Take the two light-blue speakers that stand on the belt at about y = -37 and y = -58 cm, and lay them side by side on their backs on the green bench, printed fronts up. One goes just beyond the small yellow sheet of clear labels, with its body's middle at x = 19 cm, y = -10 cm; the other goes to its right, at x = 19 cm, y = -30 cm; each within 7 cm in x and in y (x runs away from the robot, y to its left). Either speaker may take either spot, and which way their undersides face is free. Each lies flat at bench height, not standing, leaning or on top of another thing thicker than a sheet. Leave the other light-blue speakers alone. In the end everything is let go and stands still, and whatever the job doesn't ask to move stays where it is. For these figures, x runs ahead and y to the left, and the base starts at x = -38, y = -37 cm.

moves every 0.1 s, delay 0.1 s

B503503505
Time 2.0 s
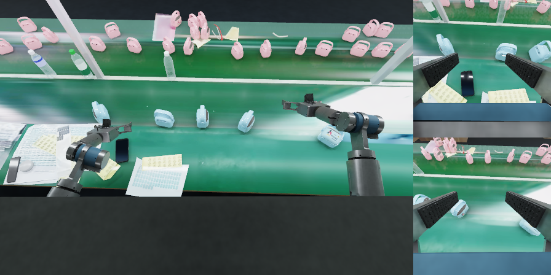C561 R602680399499566575600499502093e608635254 L399700381498569573600501502093e398638237 E500561

R498504498 L504501500 B507506511
R498504498 L504501500 B510509516
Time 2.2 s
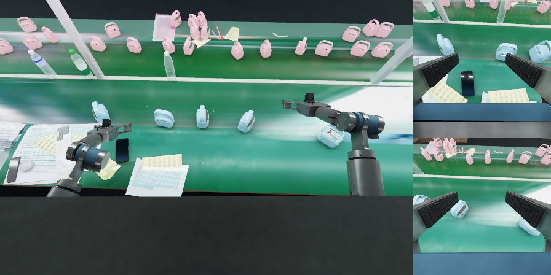C561 R602680399499566575600499502093e607635255 L399700381498569573600501503093e397638237 E500561

R499502499 L502501500 B513511518
R499502499 B514512520
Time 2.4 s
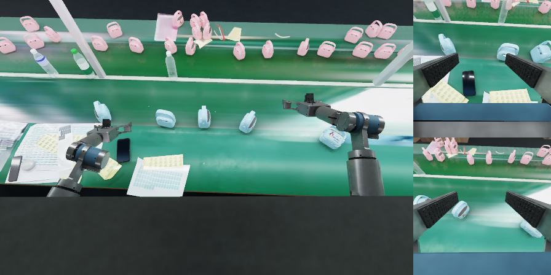C561 R600680401499566575600499503093e607635256 L397700381497569573600501503093e397638237 E500561

R499502499 L502500499 B514512521
R499502499 L501500499 B514513521
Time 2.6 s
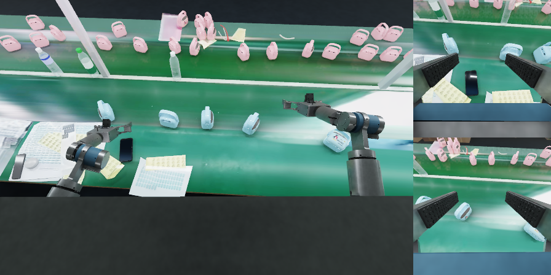C562 R599681399498566575600499504093e607637255 L396701377496569573600501504093e397640233 E500561

B513513522
B513513521
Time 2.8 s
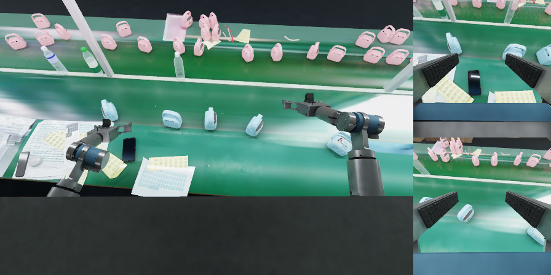C561 R598679399498566575600499503093e605635255 L396699379497569573600501504093e396637235 E500561

B513512521
B514512521
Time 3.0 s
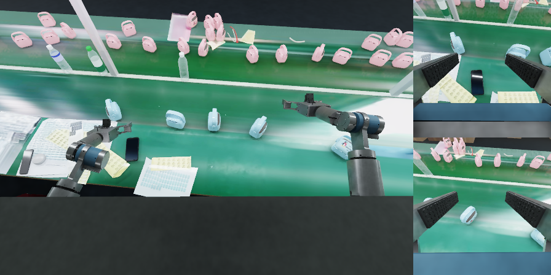C561 R598679399498566575600499503093e606635255 L396699378497569573600501504093e396637235 E500561

B514512521
B514512521
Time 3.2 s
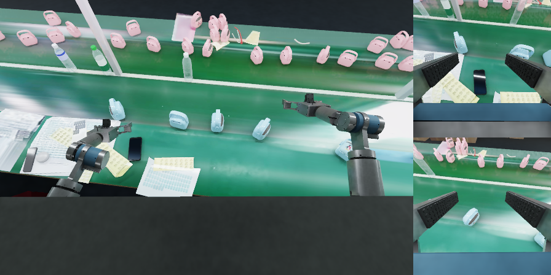C561 R596679402498566575600499503093e604635257 L394699381497569573600501504093e394638237 E500561

B514512522
B514512522
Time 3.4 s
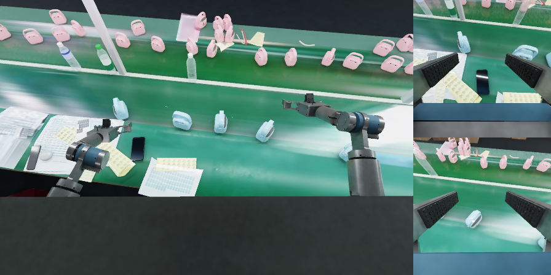C561 R598683399498566575600499504093e607638254 L396703376496569573600501505093e397641232 E500561

B514512522
B514512521
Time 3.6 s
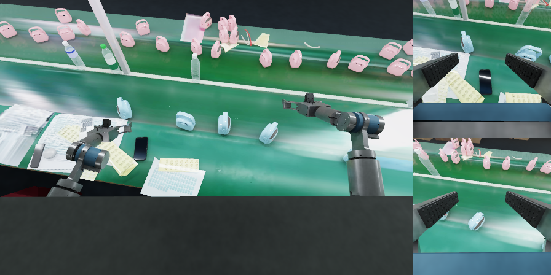C561 R598680403498566575600499504093e606635259 L395700381496569573600501504093e396638237 E500561

B513512521
B513512521
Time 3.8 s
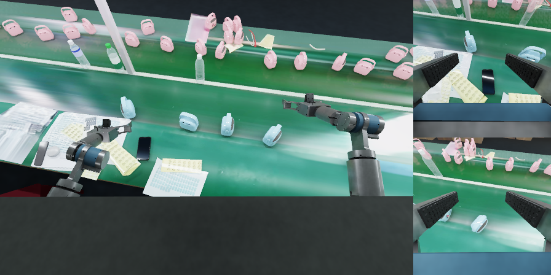C561 R594679399499566575600499503093e600635254 L391699379497569573600501503093e391638235 E500561

B513512521
B514512521
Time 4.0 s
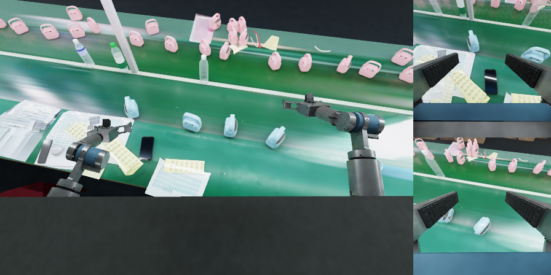C561 R594679399499566575600499503093e600635254 L391699379497569573600501503093e391638235 E500561

B514512521
B514512521
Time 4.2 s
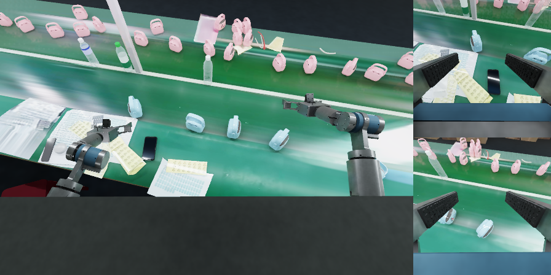C562 R599681399497566575600499505093e610637255 L398702374495569573600501506093e400640230 E500561

B514512521
B514512521
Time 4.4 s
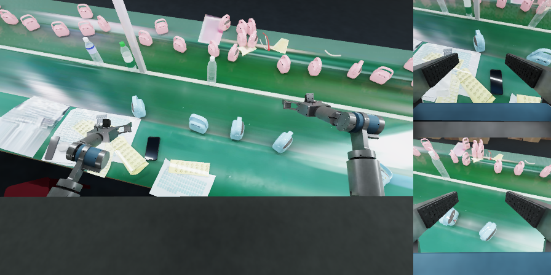C561 R598678401498566575600499504093e606634257 L396699379496569573600501504093e397637235 E500561

B514512521
B514512521
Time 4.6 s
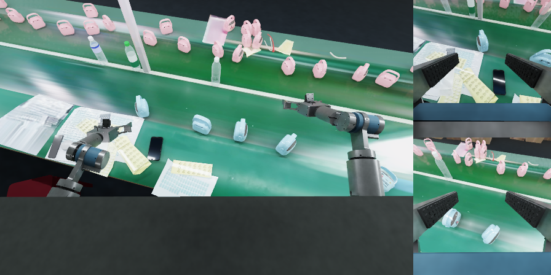C562 R600682395500566575600499502093e605638251 L398702378498569573600501502093e395640234 E500561

B514512522
B514512522
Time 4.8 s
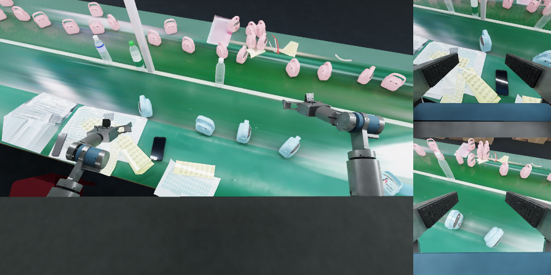C561 R595681400499566575600499503093e601637256 L392701381497569573600501503093e391639237 E500561

B514512522
B514512521
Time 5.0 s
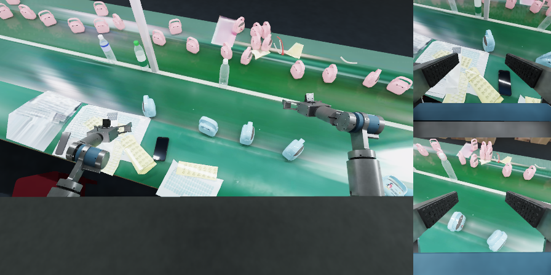C561 R596679399499566575600499503093e603635254 L393699378497569573600501503093e393638235 E500561

B514512521
B514512521
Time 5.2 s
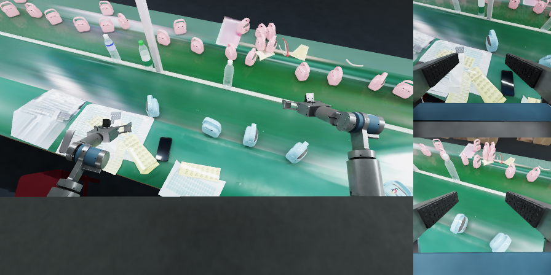C562 R594680397498566575600499503093e601636253 L392700377497569573600501503093e391639233 E500561

B514512521
B514512521
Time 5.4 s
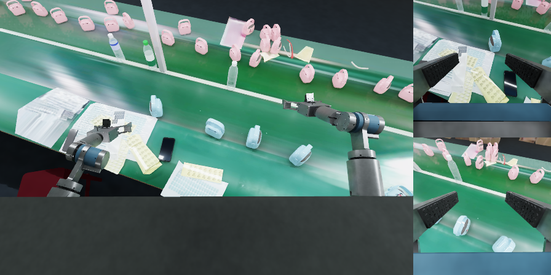C562 R595678401498566575600499503093e602633256 L392698380497569573600501504093e393636236 E500561

B514512521
B514512521
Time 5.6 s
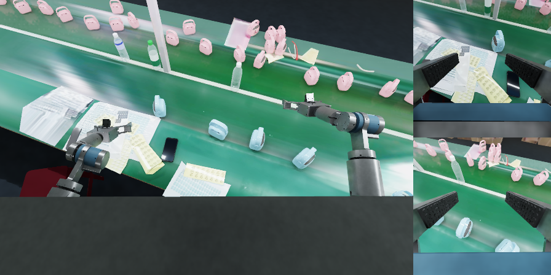C561 R601682399499566575600499503093e607637254 L398702379497569573600501503093e397640235 E500561

B514512521
B514512521
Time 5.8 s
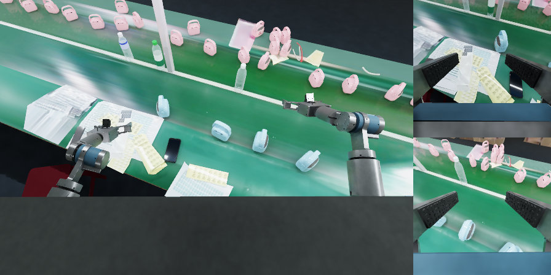C561 R594680397499566575600499502093e599635253 L391700379498569573600501502093e389638236 E500561

B514512522
B510509516
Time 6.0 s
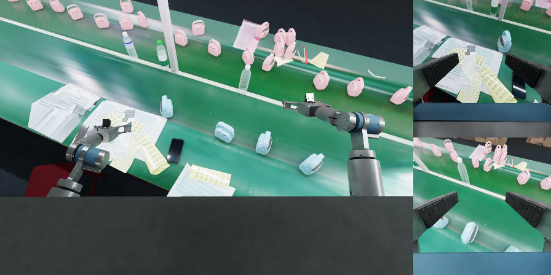C562 R597680396499566575600499503093e603636252 L394700377497569573600501503093e394638233 E500561

B507506510
B504503505
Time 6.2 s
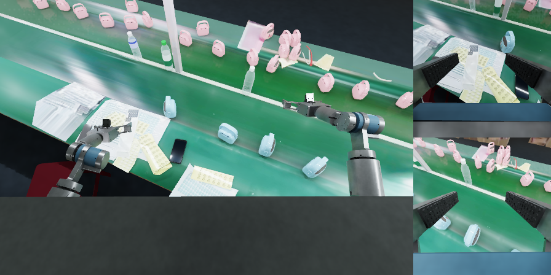C561 R599680400499566575600499503093e606636256 L397700381497569573600501503093e396639237 E500561

hold
hold
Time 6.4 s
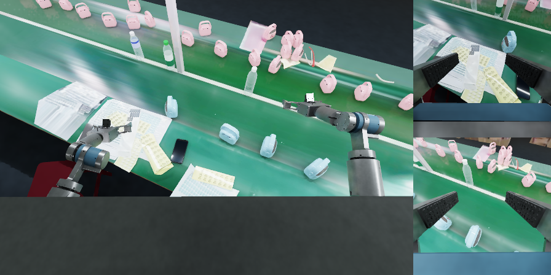C561 R596681394500566575600499501093e600637250 L393701378498569573600501502093e390639234 E500561

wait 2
R497503495498501501500
R494507490495501501500
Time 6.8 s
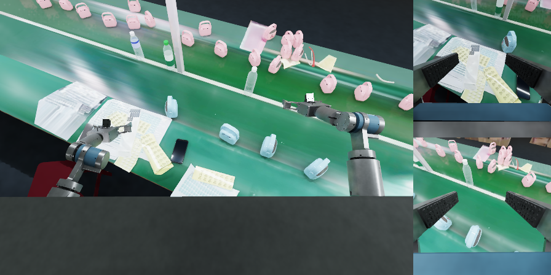C561 R595682393500567574600499501093e600637250 L393701378498569573600501502093e390639234 E500561

R489518480487504503500
R485528471481507506500
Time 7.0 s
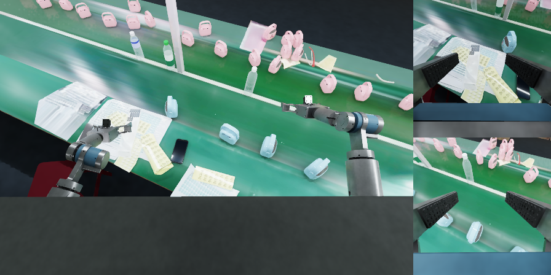C561 R593686389500573568600501498093e597636252 L393701378498569573600501501093e390639234 E500561

R482536468476509507500
R482543468472511507500
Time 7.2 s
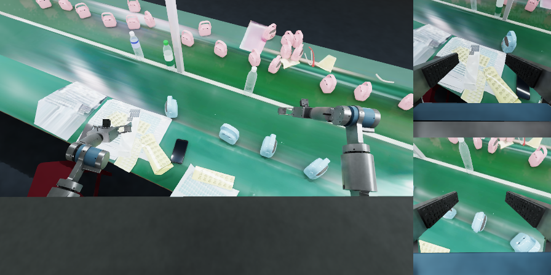C561 R590694382500584554599506490093e593635258 L393701378498569573600501501093e390639234 E500561

R483545472471512505500
R484546474470513504500
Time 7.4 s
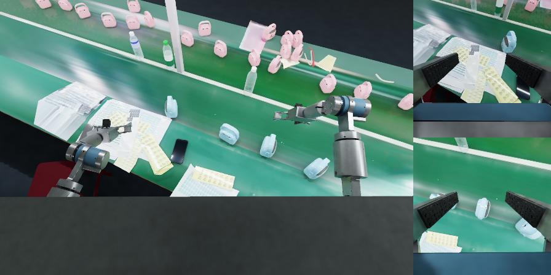C561 R586704375500594535598507480093e589631268 L393701378498569573600501502093e390639234 E500561

R487543480474511502500
R491540487479509501500
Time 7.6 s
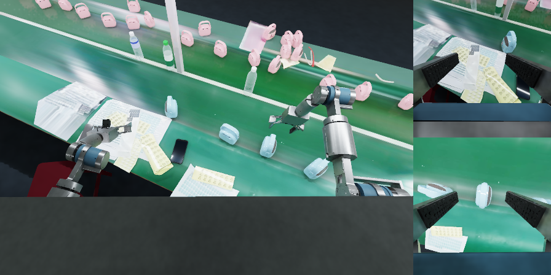C561 R583715370500599514595504470093e586624280 L393701378498569573600501502093e390639234 E500561

R495529494486506501500
R498516499493503500500
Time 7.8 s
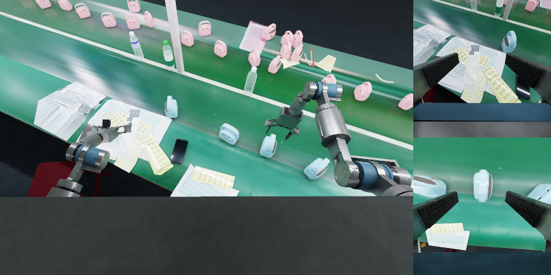C561 R582722368500600503594501465093e586617289 L393701378498569573600501502093e390639234 E500561

R500506502
hold
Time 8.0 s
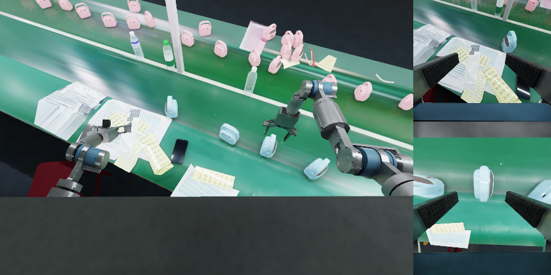C561 R581724368500600500593500464093e586613292 L393701378498569573600501502093e390639234 E500561

hold
hold
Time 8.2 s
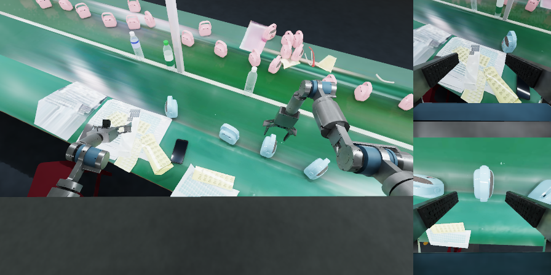C561 R582724368500600501593501464093e586613293 L393701378498569573600501502093e390639234 E500561

hold
R502504503500500500460
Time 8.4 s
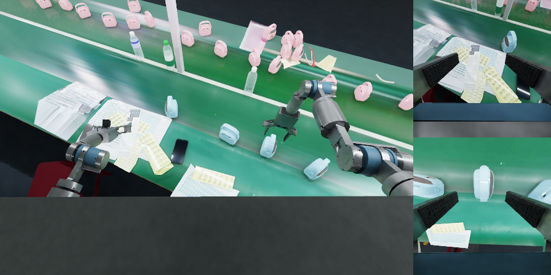C561 R582724368500600501593501464093e586612293 L393701378498569573600501502093e390639234 E500561

R505508506500500500460
R507519508500501500470
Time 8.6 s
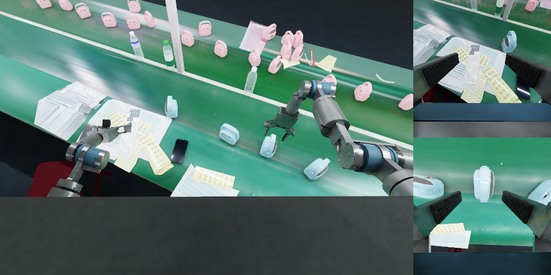C561 R582725369500600501593501463063e586609296 L393701378498569573600501502093e390639234 E500561

R508529508500501500490
R505524508
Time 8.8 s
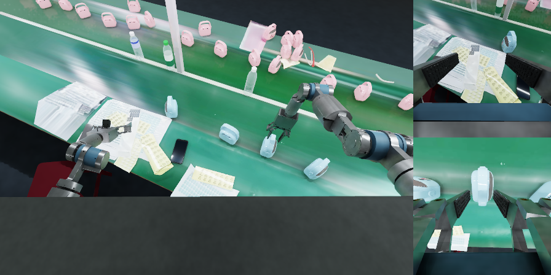C561 R584731371500600501593500463050e588604301 L393701378498569573600501502093e390641234 E500561

R503524504 L500503500
R500520501
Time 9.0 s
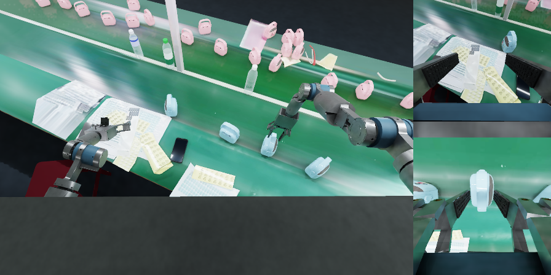C560 R590731379500600501593500464051e594600311 L398698382497569572600501504093e397640238 E500561

R500514501 L500498500
R500507501e498509497 L501494500
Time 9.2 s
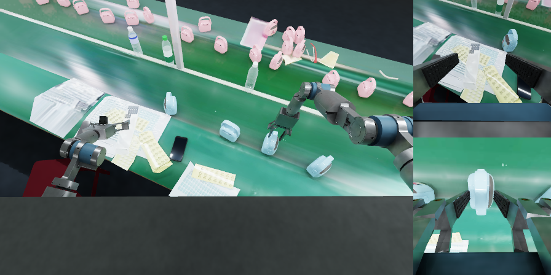C562 R589730373500600501593500463051e593598306 L397694377497569573600501503093e395639233 E500561

R500502500 L500491500
L500492500
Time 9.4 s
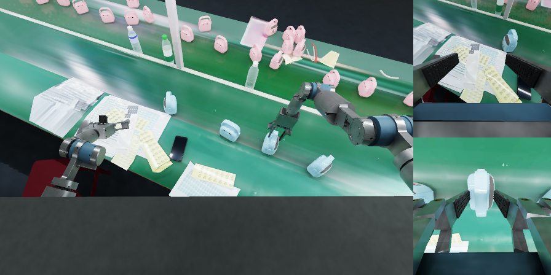C562 R589729373500600501593500463051e592598305 L397693376497569572600501503093e395639233 E500561

L500495500
L500497499
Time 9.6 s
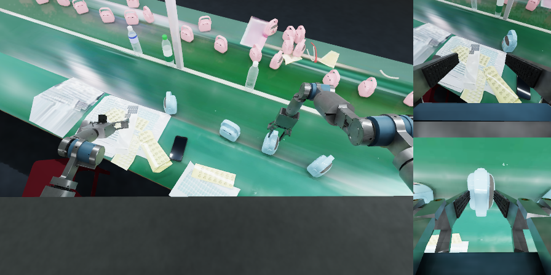C562 R589729373500600501593500463051e592598305 L397692376497569572600501503093e395639234 E500561

hold
hold
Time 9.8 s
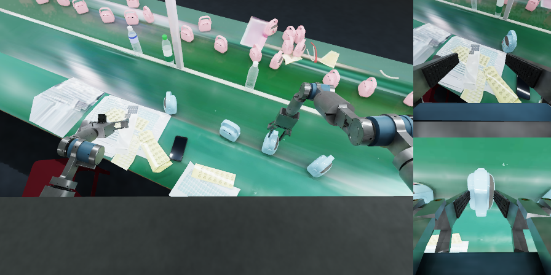C562 R589729373500600501593500463051e592598305 L397691376497569572600501503093e395639234 E500561

hold
hold
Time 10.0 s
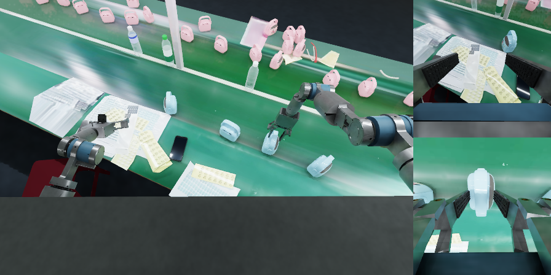C562 R589729373500600501593500464051e592598305 L397691376497569572600501503093e395639234 E500561

R499500500500500500460
R498500501500500500460
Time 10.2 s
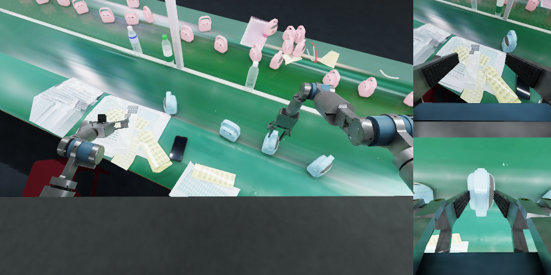C562 R589729373500600501593500464040e592598305 L397691376497569572600501503093e395639234 E500561

R499500501500500500461
R500500500500500500478e500505497
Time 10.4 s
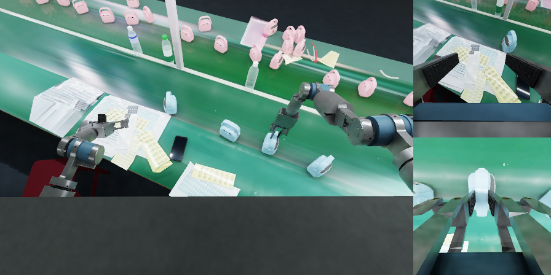C562 R589729373500600501593500464023e592598305 L397691376497569572600501503093e395639234 E500561

R500500500500500500478e500506497
R500501500500500500478
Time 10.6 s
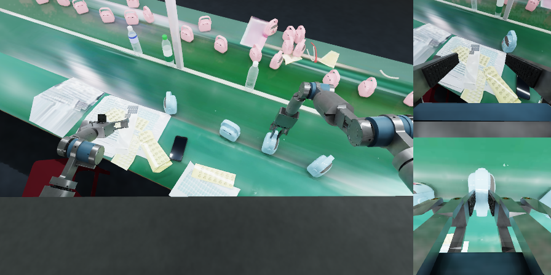C562 R588729373500600501593500464023e592599305 L397691376497569572600501503093e395639234 E500561

hold
R500494501
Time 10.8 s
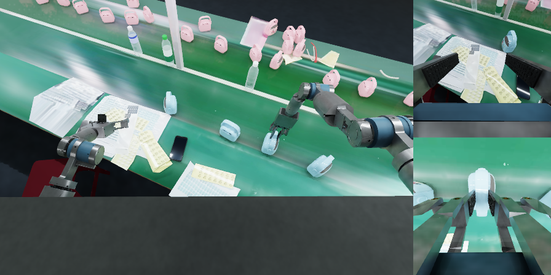C562 R588729373500600501593501464023e592599305 L397691376497569572600501503093e395639234 E500561

R500488500
R493485496500492500490e503536474
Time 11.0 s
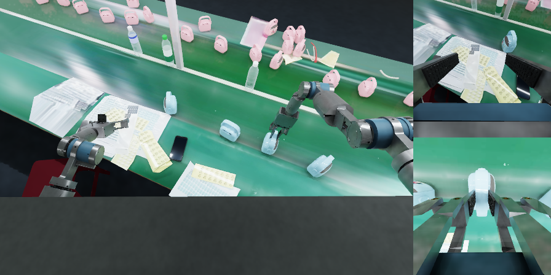C562 R587725375500600502593501464023e593603302 L397691376497569572600501503093e395639234 E500561

R488487488499484500490
R480489488500473500490
